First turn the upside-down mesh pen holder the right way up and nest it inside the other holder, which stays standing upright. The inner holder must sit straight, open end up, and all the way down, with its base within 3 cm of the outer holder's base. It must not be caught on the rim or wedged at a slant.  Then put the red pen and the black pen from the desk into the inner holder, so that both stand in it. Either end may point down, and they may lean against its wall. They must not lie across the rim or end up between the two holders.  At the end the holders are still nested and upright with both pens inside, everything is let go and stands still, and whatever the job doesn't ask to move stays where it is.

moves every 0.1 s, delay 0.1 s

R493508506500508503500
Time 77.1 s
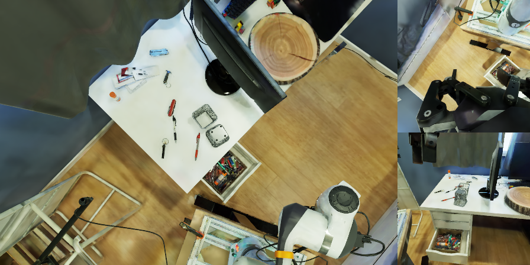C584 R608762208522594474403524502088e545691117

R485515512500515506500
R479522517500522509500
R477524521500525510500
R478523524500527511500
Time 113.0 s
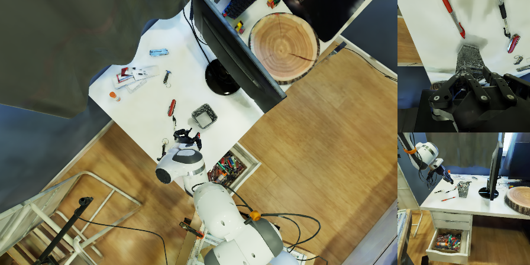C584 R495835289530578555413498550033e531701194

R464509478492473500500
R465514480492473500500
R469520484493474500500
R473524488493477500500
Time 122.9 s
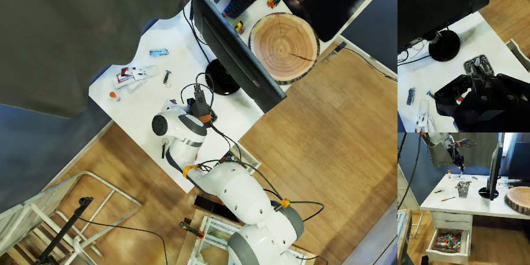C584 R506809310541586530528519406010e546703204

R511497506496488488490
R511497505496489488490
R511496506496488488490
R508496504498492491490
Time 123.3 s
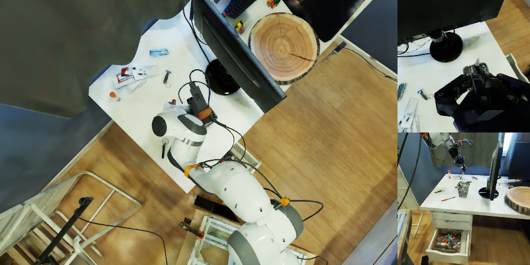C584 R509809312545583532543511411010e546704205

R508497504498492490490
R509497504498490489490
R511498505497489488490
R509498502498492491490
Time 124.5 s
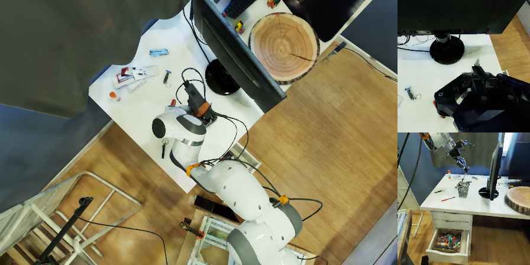C584 R512809314550578536559499419010e546705206

R501497500
R501496500
R501497500
R500498500
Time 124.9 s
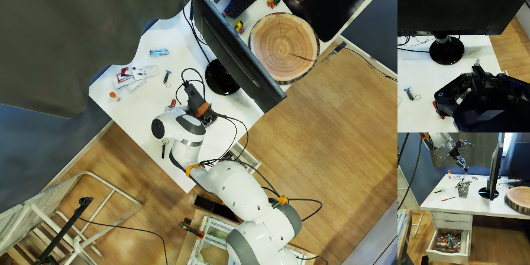C584 R513808314551578536559499419010e546705206

hold
hold
hold
hold
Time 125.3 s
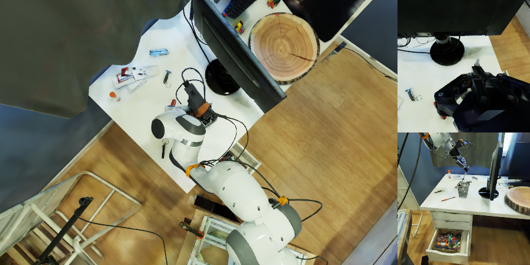C584 R513808315551578537558500419010e545705206

R500516499
R500531499
R500531499
R498541500
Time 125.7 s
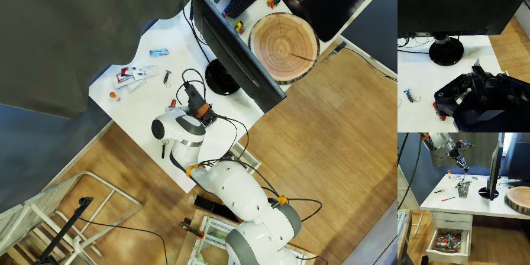C584 R513810314552577536558500418010e545705206

R497547502
R496538504
R495540504
R494537504
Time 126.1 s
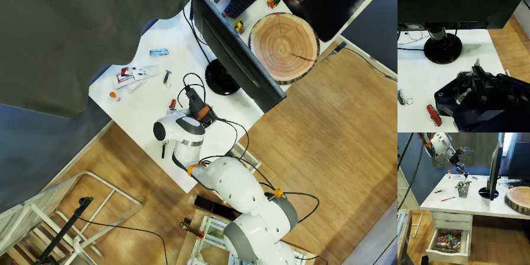C584 R514822313553577536557498418010e544710210

R494536505
R494528505
R493526506
R493523507
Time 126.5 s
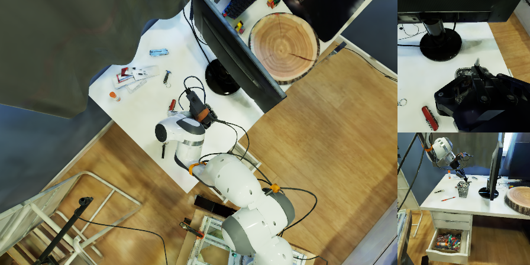C584 R515829312553577536557498418010e543712212

R493521507
R493520507
R493518507
R493518507
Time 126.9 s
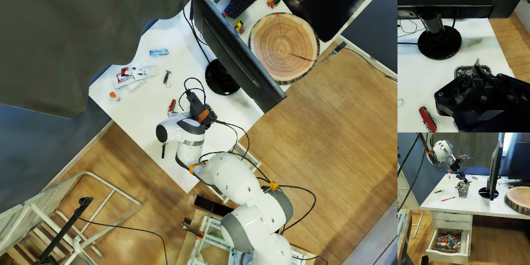C584 R515833312553577536557498418010e543714214

R493518508
R493518507
R493517507
R493514507
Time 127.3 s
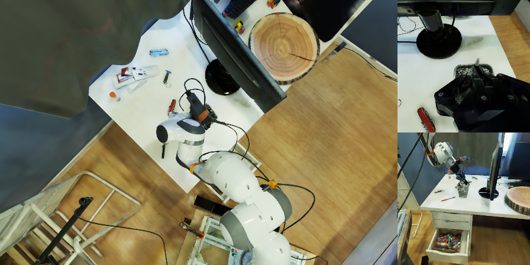C584 R515836312553577536557498418010e542716215

R493511507
R493509507
R493508507
R494508506
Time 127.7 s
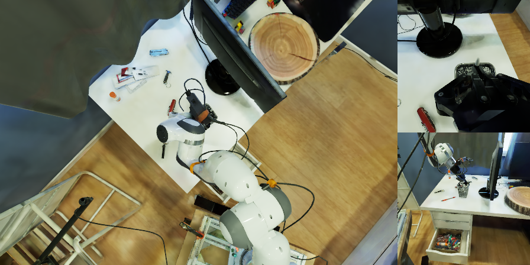C584 R514837313552577536558499418010e542717216

R496506504
R498504502
hold
hold
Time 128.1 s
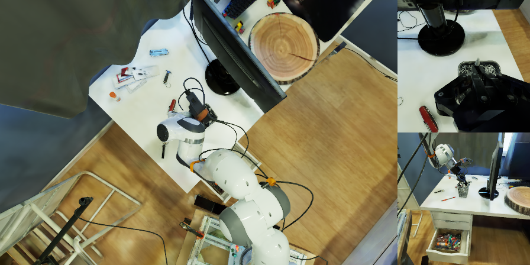C584 R513839314551578536558500419010e542718217

hold
R500498499
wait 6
R501499499500500499523
R501499499500500499523
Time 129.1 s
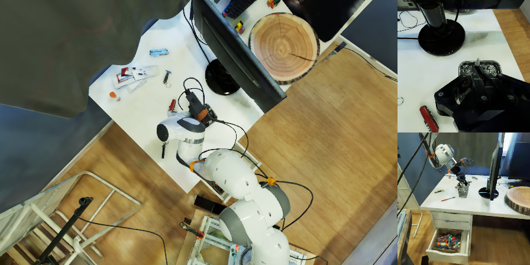C584 R513839314551578537558500419010e542718217

R501499499500500499522
R501499499500500499514
R502499499
R502499499
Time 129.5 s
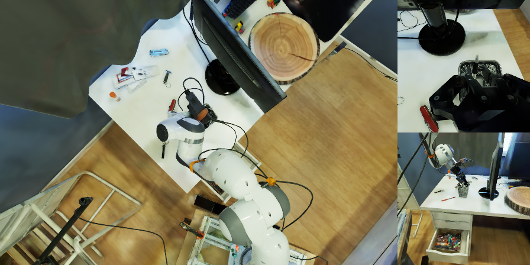C584 R512839314551578537558500419033e542718217

R502499499
R502499499
R502499499
R502499499
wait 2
R492488487500496500500
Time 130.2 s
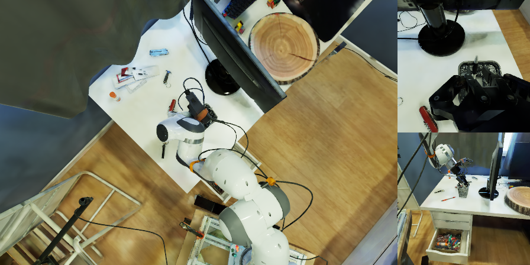C584 R513839314551578537558500419033e542718216

R483477475500491500500
R480477462500486500500
R481480452500482500500
R487488453500482501500
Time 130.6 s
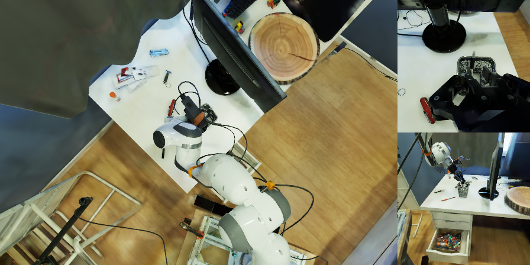C584 R508834309550577541564499423033e542713213

R492495450500483501500
R493499449500484502500
R492500447500484503500
R491502446501484503500
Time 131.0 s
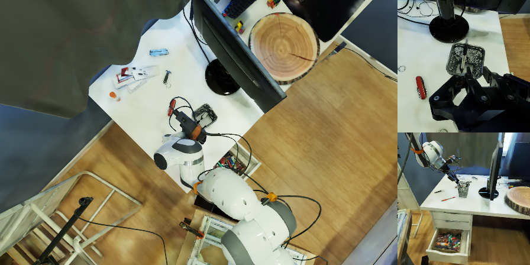C584 R505833296543576549577498436033e542705205

R491503446501484503500
R491503447501485502500
R491506447500485502500
R490509448500485502500
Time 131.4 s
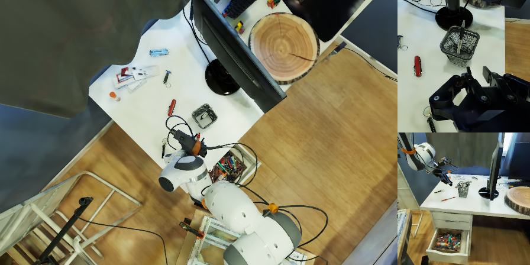C584 R503835282535575556586498450033e543699198

R490511450500485503500
R490516453500485503500
R489520456500484503500
R489521460500485503500
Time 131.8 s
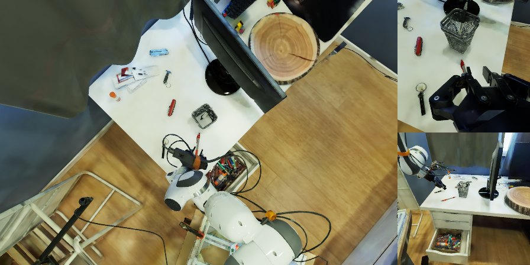C584 R501840267524574563594498466033e542696193

R490516469499489503500
R490517477499491503500
R489517483499492503500
R489519486499492503500
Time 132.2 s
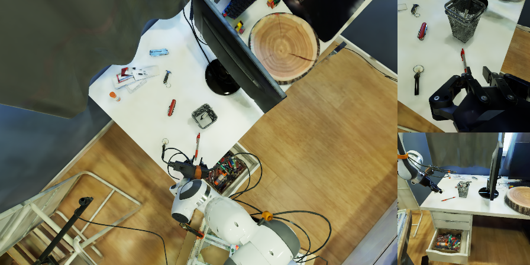C584 R500845259517573566597498477033e541696193

R490521487498493503500
R491520489498495503500
R492518491498496503500
R492516493498497502500
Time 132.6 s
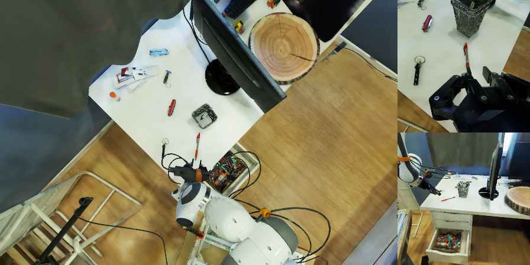C584 R499848256512573567599498484033e541697195

R493514494499497502500
R493514494499497502500
R494513495499498502500
R495511496
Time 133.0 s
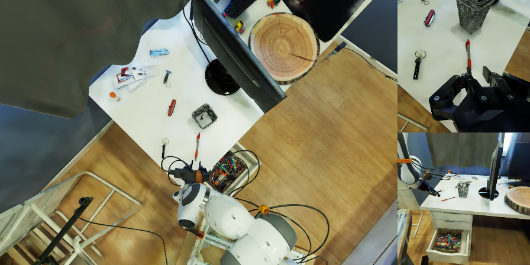C584 R499851255510574567599498488033e540699196

R495508498
R495506499
R495505499
R495505500
